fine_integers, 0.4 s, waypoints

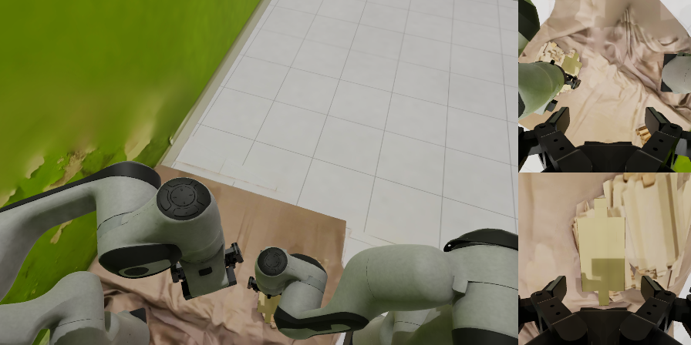R 136 -61 122, 1 -3 -100, -16 -99 3, 85. L 98 88 470, -4 1 -100, -32 95 2, 85. Camera -91 -14 1173, 54 0 -84, 1 -100 1
13649,-6138,12172,30979,-2557,213,8499,9847,8843,47049,4969,-30674,-170,8498

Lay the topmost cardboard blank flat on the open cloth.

13657,-5971,9576,31001,-2275,217,8500,9827,8780,49034,4982,-30672,-258,8499
